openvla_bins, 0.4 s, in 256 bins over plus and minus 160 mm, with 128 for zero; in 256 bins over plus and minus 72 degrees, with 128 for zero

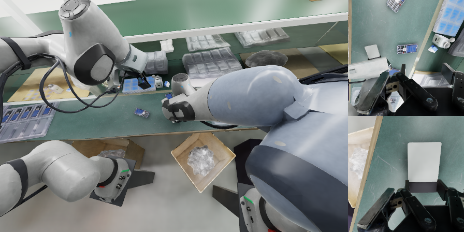R 49 -4 774, 6 47 88, -42 -79 45, 54. L -140 -182 560, 19 12 97, -36 -91 18, 70. Camera 714, -8 -47 -88

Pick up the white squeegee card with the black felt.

189 92 127 101 83 142 38 216 148 156 139 145 177 203
